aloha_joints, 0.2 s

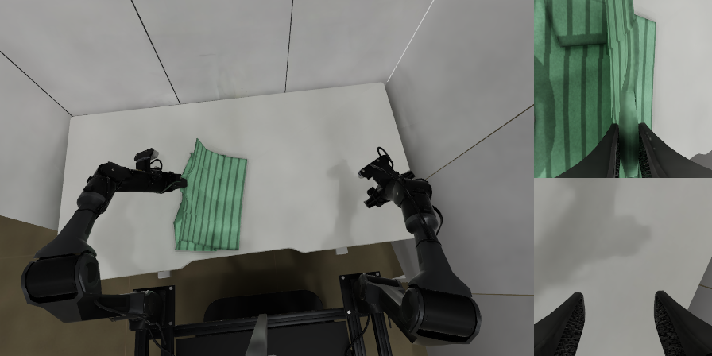R joints -15 74 -42 -1 40 -44, 271 -369 155, 35 -8 -93, 48 -84 25, 49. L joints 4 92 -55 -45 54 31, 322 205 152, 20 -56 -80, -6 -82 56, 12. Camera 19 -30 983, 34 -2 -94, -6 -100 0
[0.066, 1.600, -0.954, -0.786, 0.941, 0.543, 0.12, -0.256, 1.286, -0.736, -0.012, 0.704, -0.768, 0.49]

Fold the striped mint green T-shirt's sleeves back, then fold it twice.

[0.248, 1.769, -0.898, -1.000, 0.961, 0.974, 0.00, -0.256, 1.286, -0.736, -0.012, 0.704, -0.768, 0.50]
